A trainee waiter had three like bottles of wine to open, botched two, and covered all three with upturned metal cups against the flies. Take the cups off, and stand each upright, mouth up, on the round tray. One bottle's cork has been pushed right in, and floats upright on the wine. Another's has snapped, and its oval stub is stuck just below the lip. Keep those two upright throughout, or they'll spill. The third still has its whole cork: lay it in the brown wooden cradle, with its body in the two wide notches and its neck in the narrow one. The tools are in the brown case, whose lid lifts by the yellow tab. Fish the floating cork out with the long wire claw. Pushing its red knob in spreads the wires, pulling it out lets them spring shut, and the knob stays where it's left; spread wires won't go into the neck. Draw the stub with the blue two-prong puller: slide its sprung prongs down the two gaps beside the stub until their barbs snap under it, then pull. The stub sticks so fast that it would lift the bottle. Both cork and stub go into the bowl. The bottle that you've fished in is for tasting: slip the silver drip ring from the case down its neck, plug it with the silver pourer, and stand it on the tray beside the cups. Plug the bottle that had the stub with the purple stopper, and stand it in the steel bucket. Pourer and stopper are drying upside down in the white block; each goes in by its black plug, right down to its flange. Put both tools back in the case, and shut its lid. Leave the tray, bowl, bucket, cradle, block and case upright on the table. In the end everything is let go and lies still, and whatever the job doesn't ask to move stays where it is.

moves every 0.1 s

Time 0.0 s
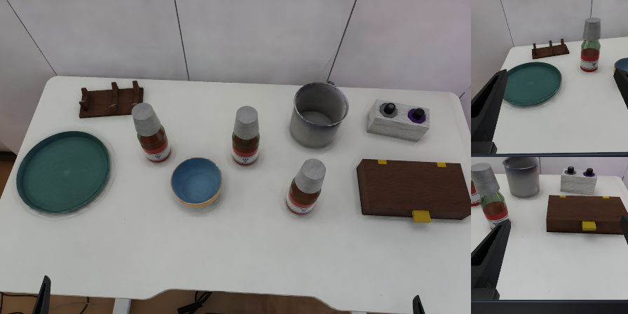C562 R579644265501508600600497500098 L415637271502499600600509498098

R500488507498500500500 L500492507496500500500
R500476514496500500500 L501481515494500500500
R500467530492500500500 L501475530489500501500
R500463542491500500500 L500473541487500501500
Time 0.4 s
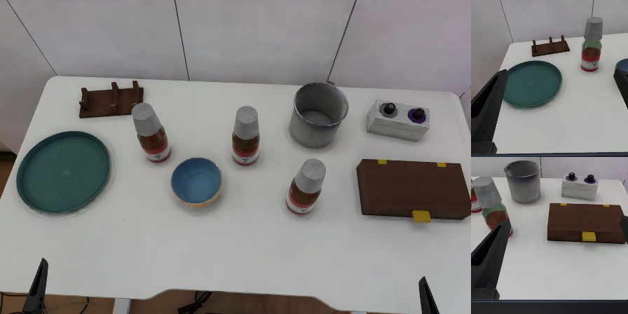C562 R579634273500513599600497500098 L415631278502509600600509497098

R502475552489501500500 L501483554485501498500
R503487555489501500500 L502491561485501495500
R506511546487501499500 L504505558484503486500
R511526537486502498500 L508511552485505477500
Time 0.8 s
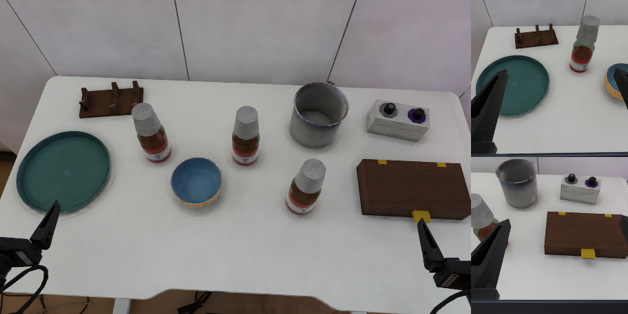C562 R581630292501527596600495500098 L418629299510528596599493492098

R517542524485504498490 L506516545484504469500
R519552516483504498490 L508517541485505465500
R522563509481504499460 L508519538483504462500
R523568508480504500460 L509522537480503460500
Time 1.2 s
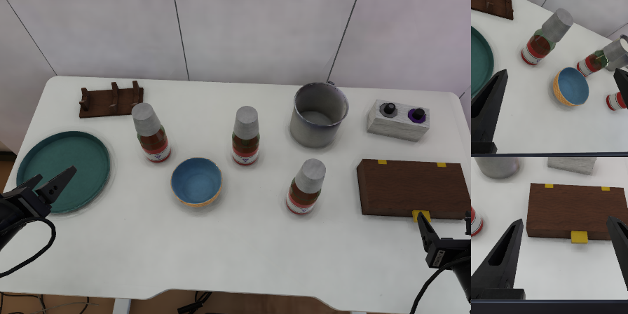C562 R588649299506545589600492498066 L423636314534538586580441494098

R525572506479504502460 L509523537477502461494
R524573505479504504460 L510524536475502462494
R524571504481504506460 L510523536474502463492
R521570503482503507474 L510523536472502464495
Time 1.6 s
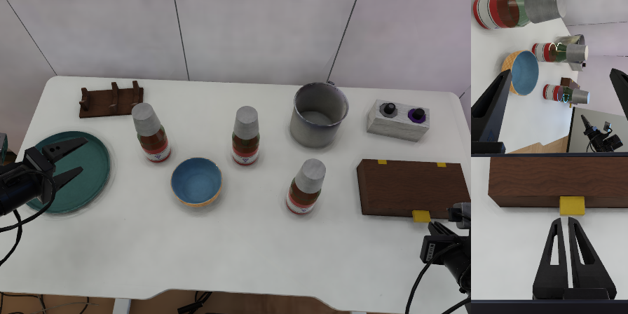C562 R597674303506565575600495497004 L428644327559540570536409522089

R517555501486503506493 L510524536470501465494
R511541499489503505500 L510524535469501466500
R507519501495502502500 L510524534468502467493
R504506502 L511525534467503468495
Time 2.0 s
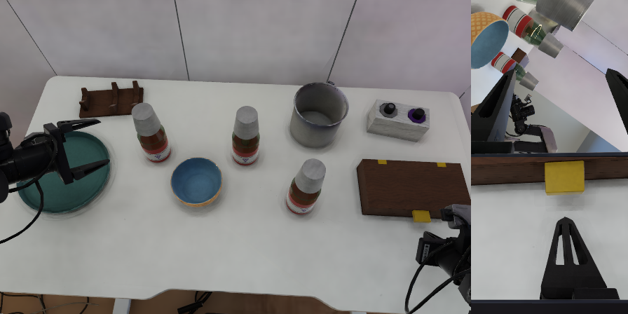C562 R601688302503575566600500494000 L432652339579533551491424564082

L511525534466503470500
L512525533465504471500
L512524532465505473500
L512524531466506475500
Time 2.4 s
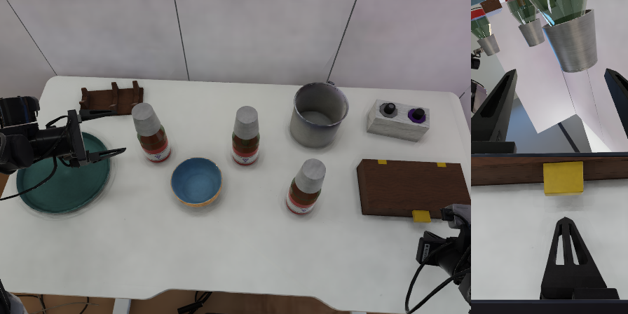C562 R601688302504575566600500494000 L436661351592519533472476593081

L510519524475506482500
L507514517484505488500
L504507509492502494500
L503501504
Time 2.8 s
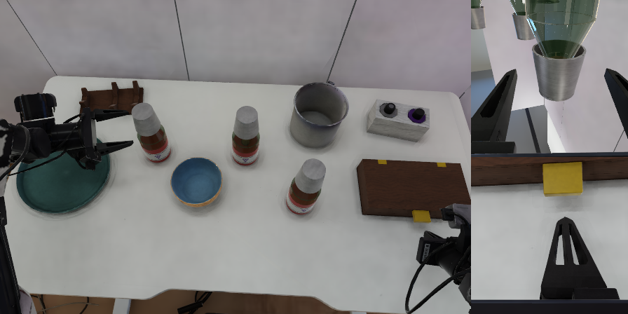C562 R601688302504575566600500494000 L438667357596511526474502597081

L503498501
L503498500
L503498500
L503498500
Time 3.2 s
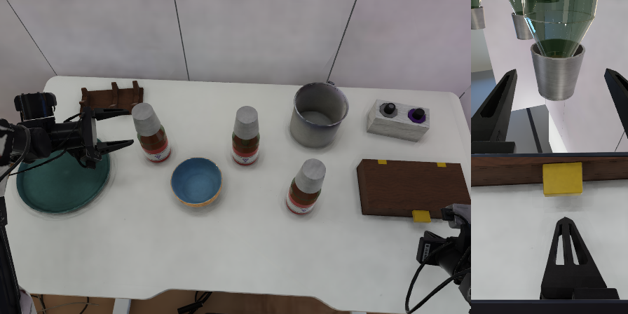C562 R601688302504575566600500494000 L438666357596511526474501597081

L502498500
hold
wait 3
R500508509 L504500501
R500517518500499500500 L508500502
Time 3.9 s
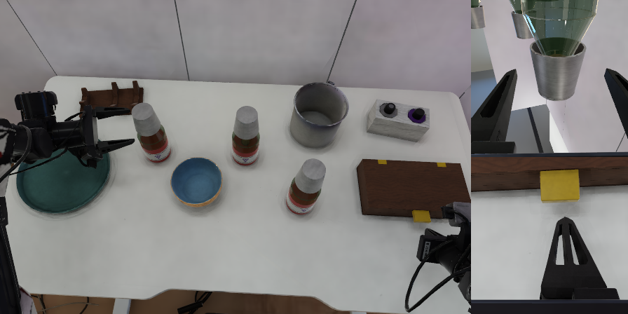C562 R602689305505574567600499494000 L440666357596510525474501597081

R499523519 L512500502
R498522516 L514501502
R499509510 L515501502
R498497505 L516502502
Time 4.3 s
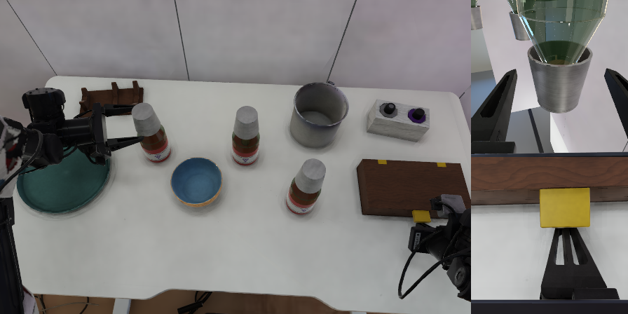C562 R602695310503575566600500495000 L445665359596510525474500597081

R500486503 L516502503
R500481504 L516502503
R500474509 L510504502
R501468513501500500500 L503504500
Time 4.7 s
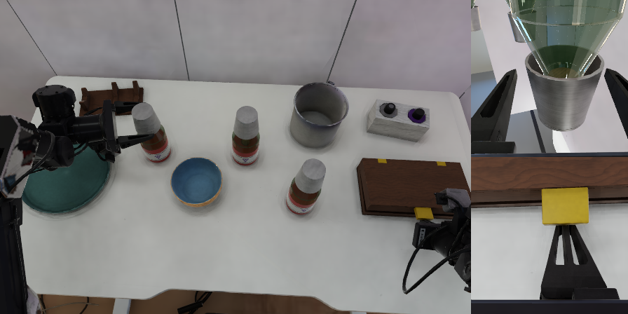C562 R601689310503577564600501495000 L450664360596510525475499597081

R501463518 L500504500499500500460
R502460523502500499500 L500502501499500500460
R502460529501500499500 L500502501499500500460
R501459533 L500503500499500500460
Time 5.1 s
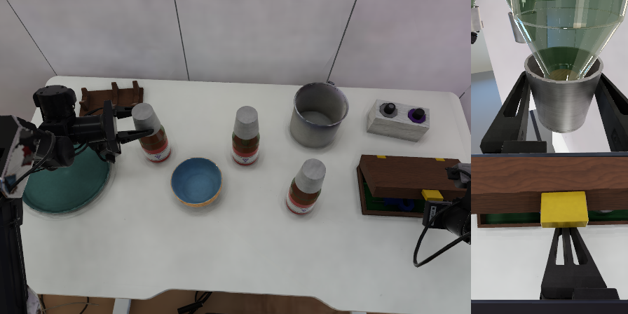C562 R602676318503578562600501495000 L450664360596510525475500597055

R501461540501500499500 L500503500499500500460
R501464544500500499500 L500503500499500500460
R501471550500499500500 L500503500
R501480551499499500500 L500503500
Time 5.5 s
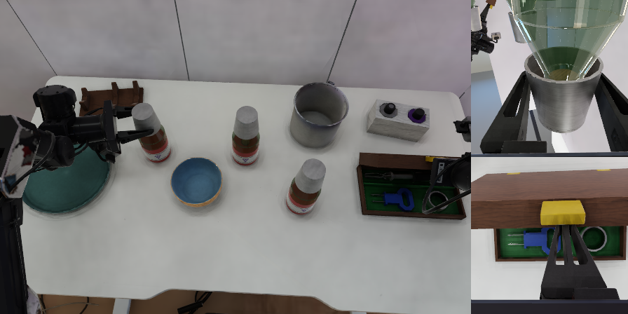C562 R603663334503579562600500495000 L450664360596510525475500597054

R501490551498500500500 L499503500
R501496551 L499502500
R500502544498500500500 L500502500
R500506536 L500502500
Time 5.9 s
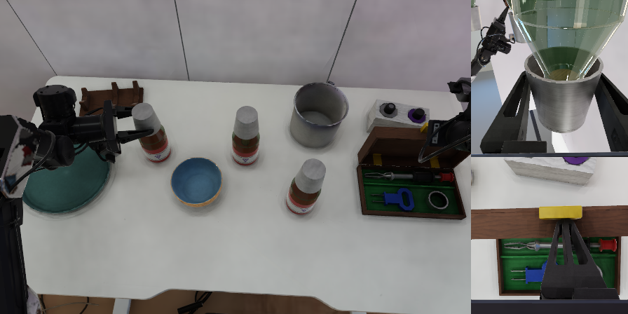C562 R604661354503580560600499495000 L450664360596510524476500597054

R499508528
R499509524
R499507514
R499505505
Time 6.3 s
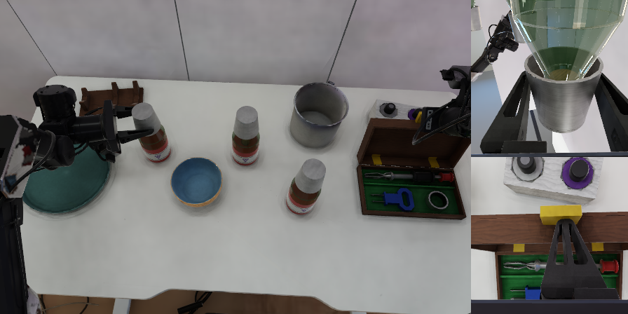C562 R604663360503580560600499495000 L450664360596510524476500597054

R499503500
R499502500
R499502500
R499502500
hold
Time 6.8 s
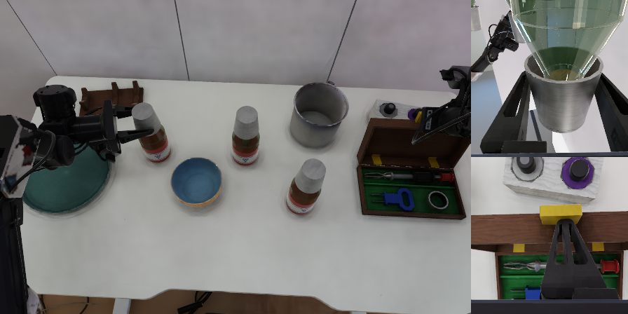C562 R604663360503580560600500495000 L450664360596510524475499597054

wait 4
R500494490498503504500 L500484500
R500486480496507507500 L500468500
R502488473493518516500 L498451501504500501490
R504494470491527523500 L497439501510500501490
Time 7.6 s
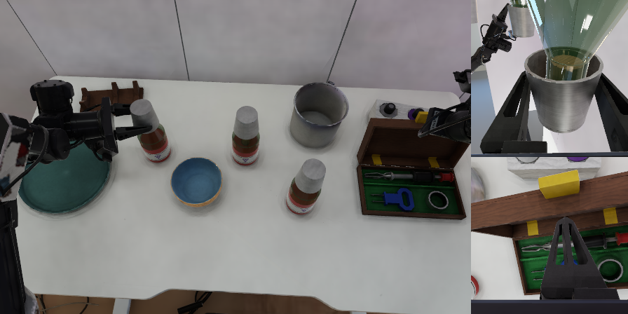C562 R603661352499585552596516476000 L450658359596513525474505596054

R507506470487533527514 L489444502525499505490
R508513472484537529510 L481459501536499509490
R510521478483540528520 L468475502544497514490
R510528483482540527513 L461482502550496518490
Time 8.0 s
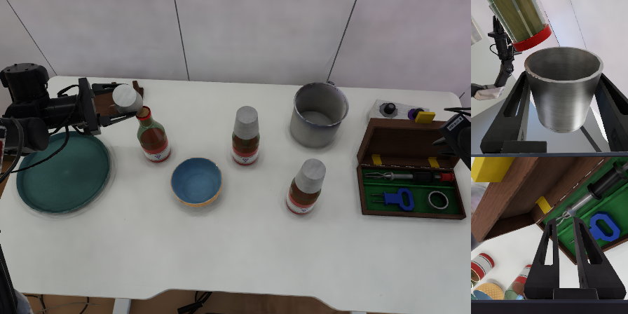C562 R606666341487592537555537425019 L442647361593513534476451584054

R512541486481539525514 L457490500550496521490
R514549489480539523508 L457494500551496522490
R513546491484530517500 L456501500549496524490
R510538494489520512500 L455508499548496526490
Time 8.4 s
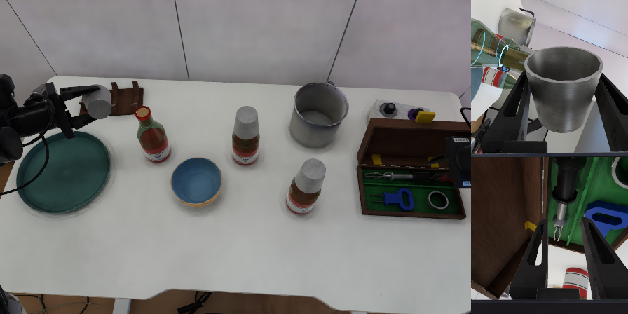C562 R610684337475594523502524403030 L426649362587514548500404527054

R505519497495509506500 L455514499546497528490
R503506500 L455520500545497529490
R502499502 L456524500544497530490
R501498501 L456526499543496532490
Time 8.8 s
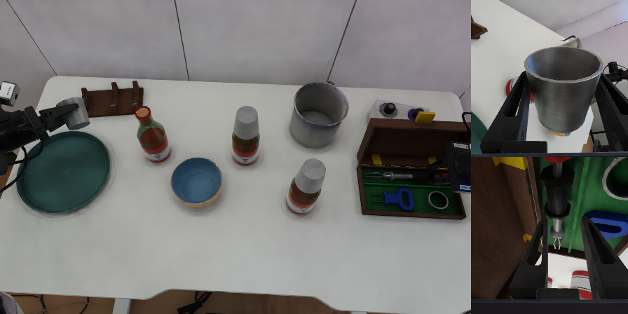C562 R611687336473594521496521402030 L409660363578514561543417465054

L458529499541497534490
L460530499540497536490
L464530500536497535490
L468530499533498534490
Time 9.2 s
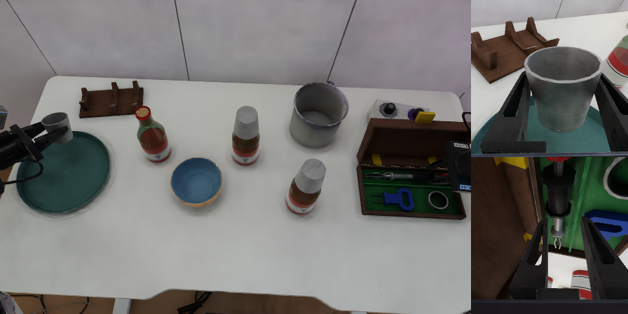C562 R611687337473594522496521402030 L394675363568516572573477436054

L479530499522499522490
L488530500512499511490
L495523500506500505490
L498514501504501502490
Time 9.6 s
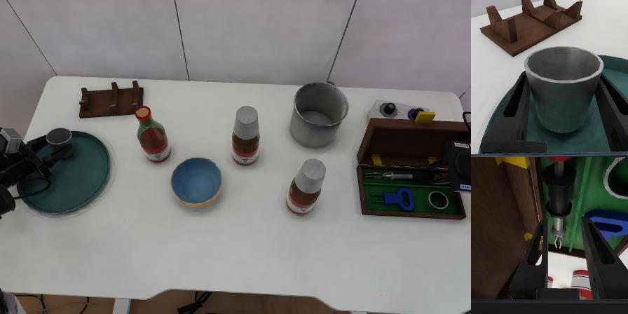C562 R611687337473594522496522402030 L390689362565516575576496435054

L498501502504501502490
L498494502503501501490
L498494501502501501519
L498495501502501501519
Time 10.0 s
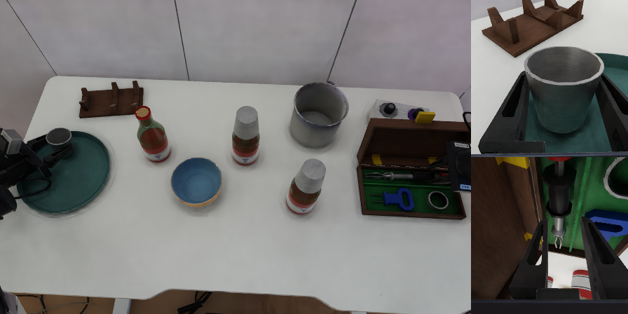C562 R611687337473594522496522402030 L390690362565515575576497435063

L498494501502501501516
L498491502503501501500
L498490502503500501500
L498490501503500501500
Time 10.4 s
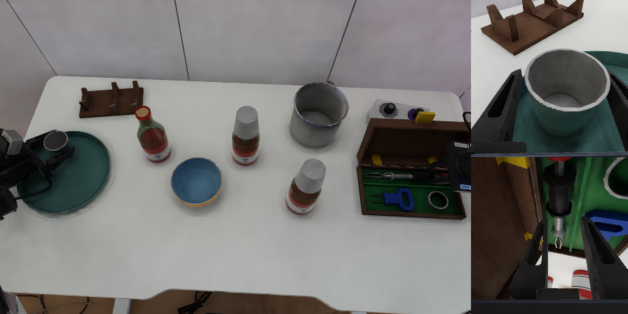C562 R611687337473594522496522402030 L390690363565515575576498435072

L498493501
L499496500
L500497500
L500497500
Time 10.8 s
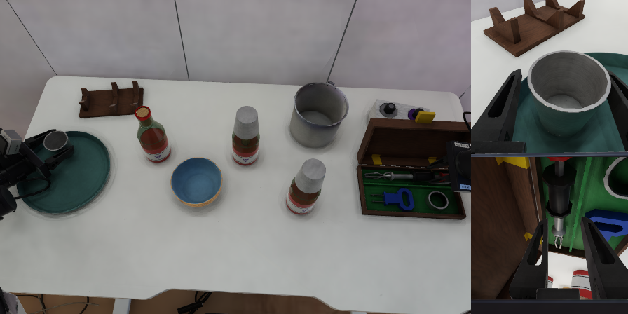C562 R611687337473594522496522402030 L390689363564515575576498435072

hold
hold
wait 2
R497511504 L501486500501500502500
R494523507 L503471500501500504500
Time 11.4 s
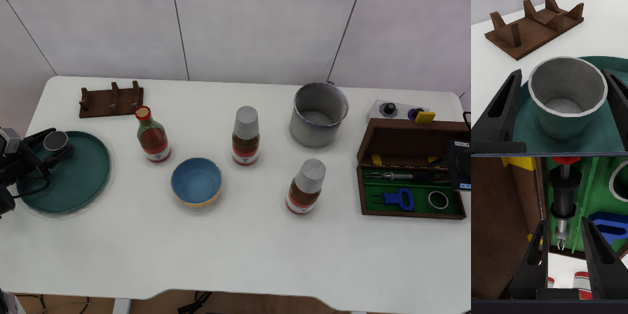C562 R611688338474593524496524403030 L390686363564515575576499435072

R494528505 L513466498505499514500
R494529502 L523470497509498524500
R497517501 L545475489510499533500
R498507499 L560475484511500540500
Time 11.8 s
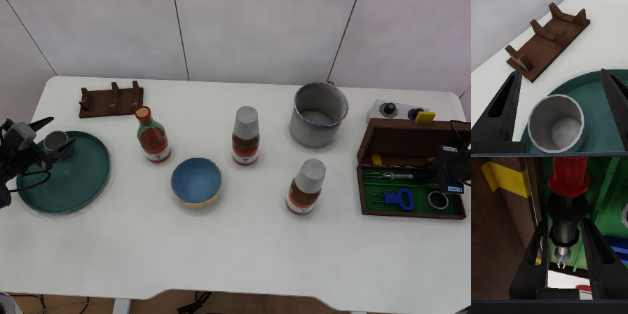C562 R610696340473593523496523403030 L398676361551528581571539442072

R498503499499500500470 L569475478510502541500
R498503499499500500470 L570476476510504540500
R498503499499500500481 L570480474509505538500
R498503499500500500481 L570482474508506536500
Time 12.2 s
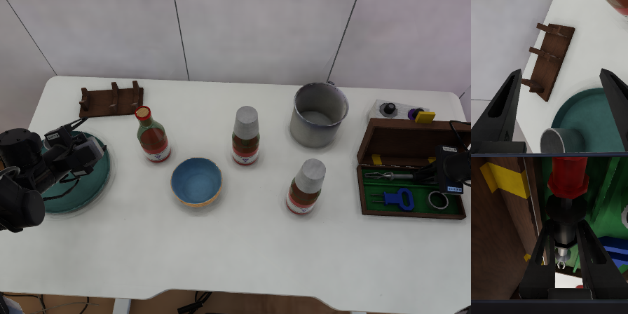C562 R610696340473593523496523403021 L422667353532541586534579449072

R498502499500500500481 L572484474507507536500
R499502499 L572486475506508536500
R499502499 L574489476506508536505
R499502499 L574490477506508536505
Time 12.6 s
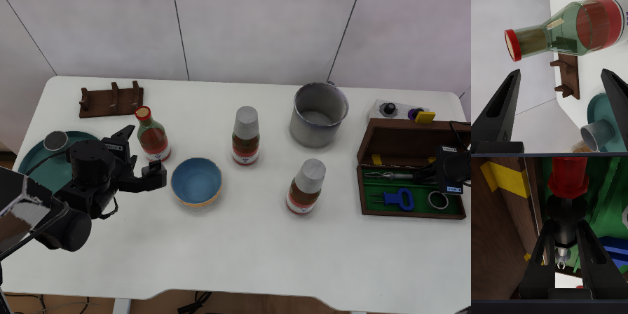C562 R610696340473593524496524403021 L446663344512546588484589456075

L576491480505509536500
L577491483506509536500
L577495489506508538500
L578502491504507540500
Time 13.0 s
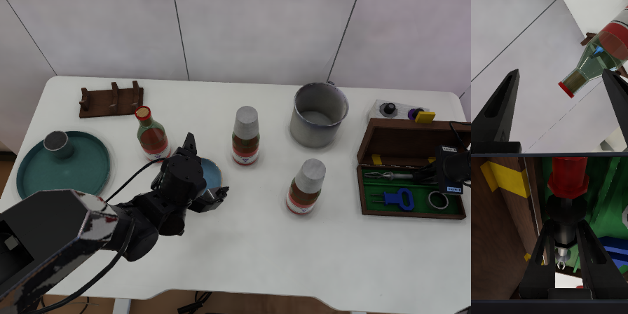C562 R610696340473593524496524403021 L472658339495540592436569467077

L576507499504506542500
L574509505505506542500
L564515515504504540500
L556520522504502538500
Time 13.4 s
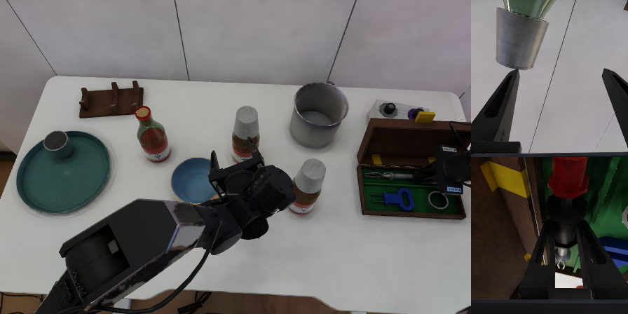C562 R610696340473593524496524403021 L498660342480525595406522475077

L539519522503500528500
L524518519502499518500
L511511510501500509500
L505503503
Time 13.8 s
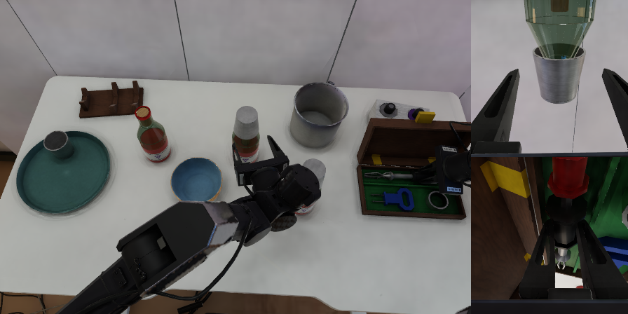C562 R610696340473593524496524403021 L506667348475518595403500475077

hold
hold
hold
L497499513
L492498526
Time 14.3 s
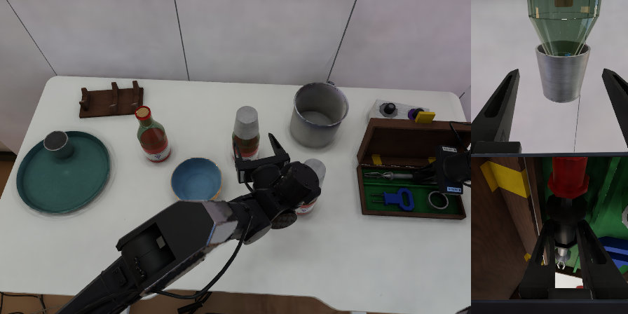C562 R610696340473593524496524403021 L507665350476517596403500476077

L488498531
L488503529
L495504516
L498502505
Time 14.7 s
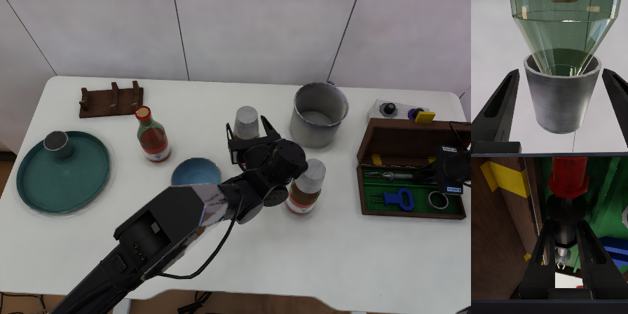C562 R610696340473593524496524403021 L503665360475517595403501474077

L500502501499500501460
L501502501499500501460
L501501500500500500460
L501502500500500500460
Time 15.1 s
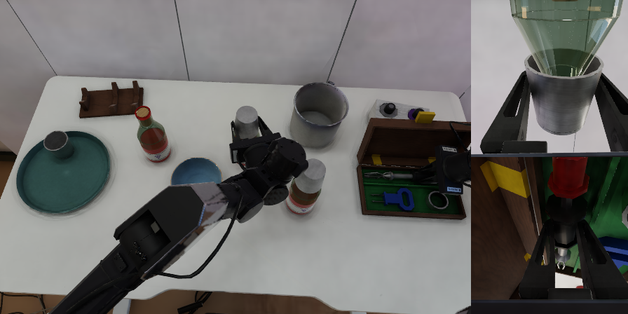C562 R610696340473593524496524403021 L503664360475517595403500474054

L500502499500500501460
L500502499500500500460
L500502499
hold
L500485500
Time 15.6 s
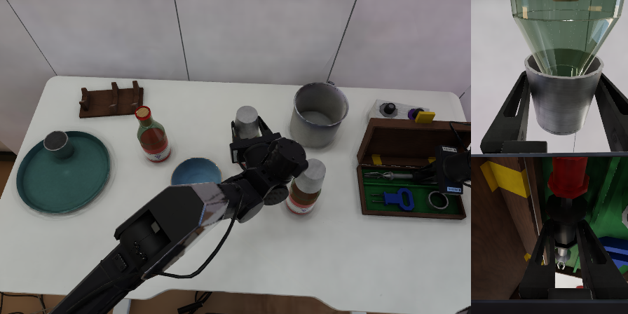C562 R610696340473593524496524403021 L503664360475517595403500474054

L500470500
L499459500
L499447501502500497490
L489456502501501494490
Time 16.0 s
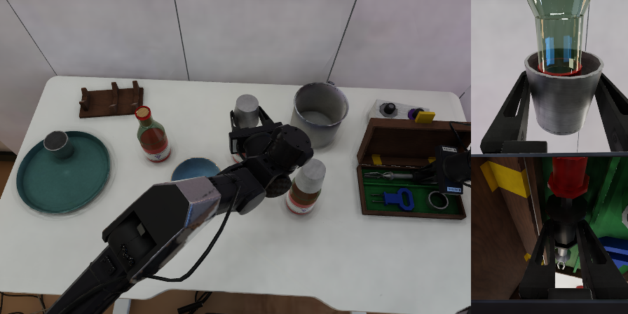C562 R610696340473593524496524403021 L503652360475519595403499475054

L479470503500501492490
L456480505498500487490
L442485506497499481490
L430483504495498476490
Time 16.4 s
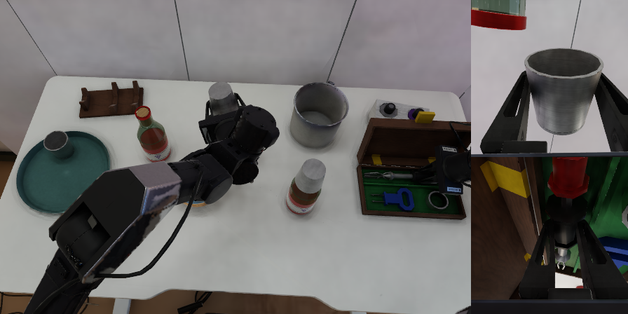C562 R610696340473593524496524403021 L488646361483528594405520477054

L427483502495498472490
L425486498494496468490
L425490495493495465490
L425496492491494463490
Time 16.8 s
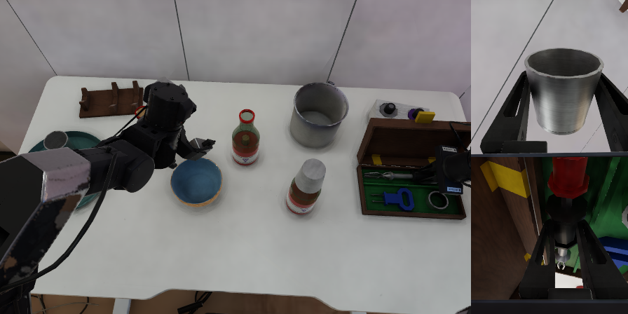C562 R610696340473593524496524403021 L461644361498544590425559469054

L425500490490492460490
L426506488489490458490
L427511486489488456490
L428516485489487455490
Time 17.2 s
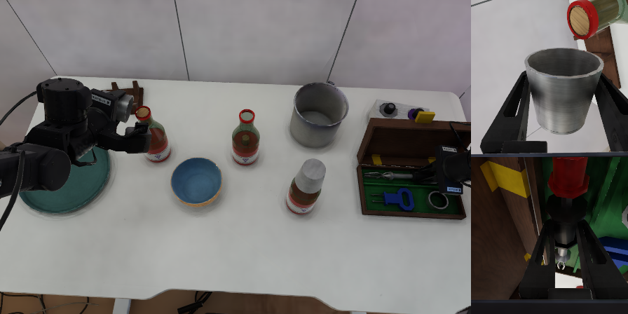C562 R610696340473593524496524403021 L436648356521554582479584450054

L429520485488487455490
L430525485488488455490
L431529485488488456490
L433538484487489456490
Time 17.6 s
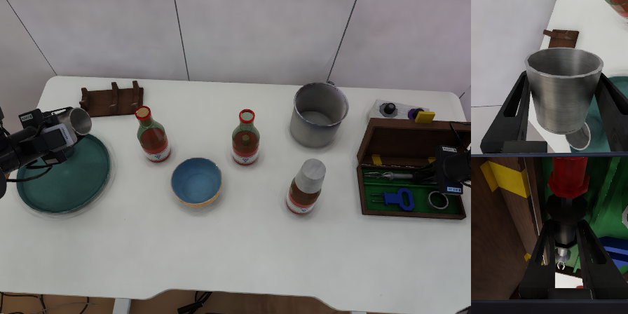C562 R610696340473593524496524403021 L412655351545545577539568438054

L436539484487489456490
L437542484488491457490
L439543484490493458490
L447541487492494464490
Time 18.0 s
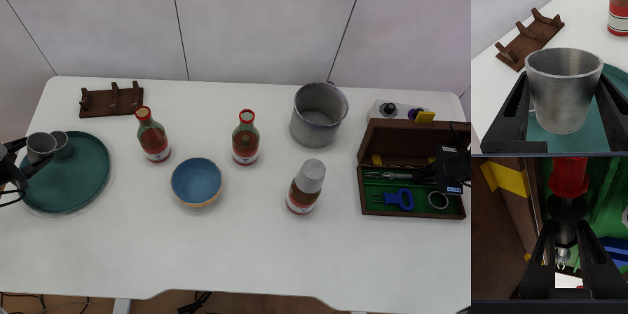C562 R610696340473593524496524403021 L390670345560525576574520435054

L455537490494496471490
L472537494497498483490
L483538498499499492490
L494530499500500496490
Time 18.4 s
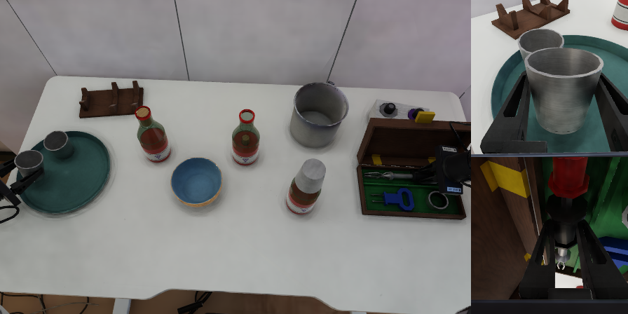C562 R610696340473593524496524403021 L380684343562515577578499437054

L498521500
L499510500
L499502500
L499499501500500501519
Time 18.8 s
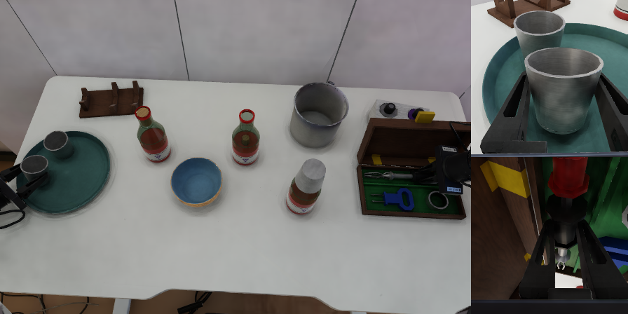C562 R610696340473593524496524403021 L381689342563514577578498437055

L499500500500500501519
L499499501501500500516
L498498501
hold
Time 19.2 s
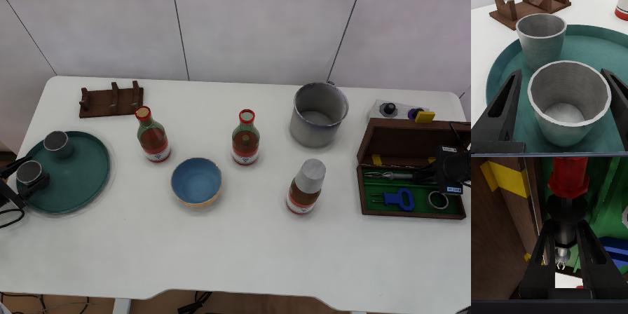C562 R610696340473593524496524403021 L380688343563514577578500437072

hold
hold
hold
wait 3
L502486500500500501500
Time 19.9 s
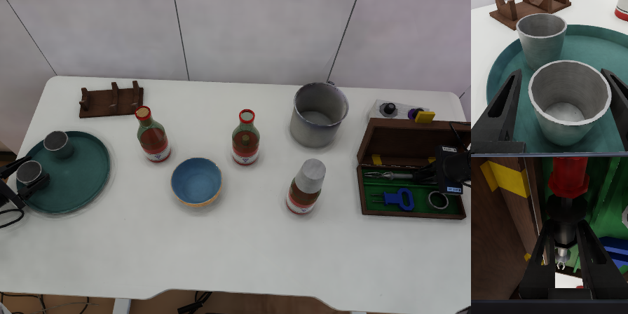C562 R610696340473593524496524403021 L380688343563514577578498437072

L503473499
L513469496501501507500
L523475493501501512500
L543479486500503517500
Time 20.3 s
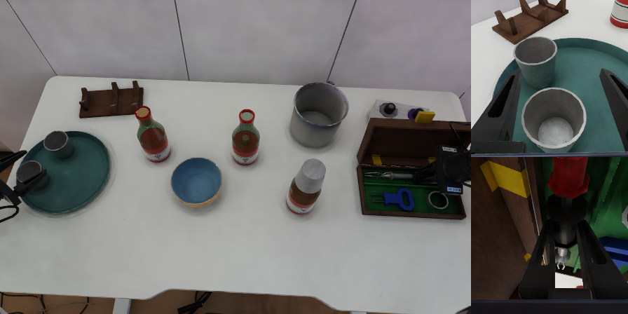C562 R610696340473593524496524403021 L385679341560521577577510437072

L556479481501504523500
L564478477502506526500
L566478474503507527500
L566479472504508528500
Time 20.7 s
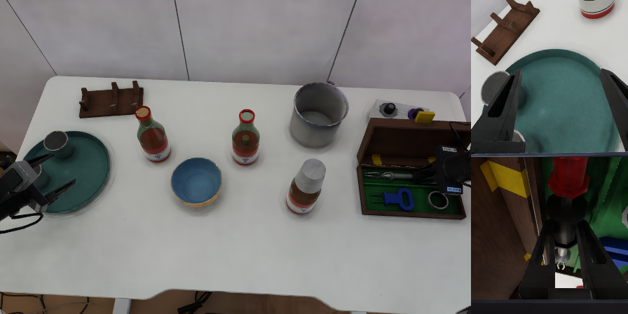C562 R610696340473593524496524403021 L407672332552541575564539434072

L566480470505509528500
L566482469506510528500
L567483469506511528500
L566484470506512527500
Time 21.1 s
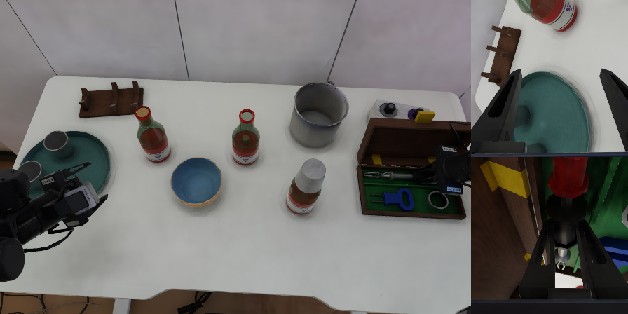C562 R610696340473593524496524403021 L429665322539555574535565433072

L564485470507513527500
L562488471508513526500
L562490473507513525500
L564491474508513526500
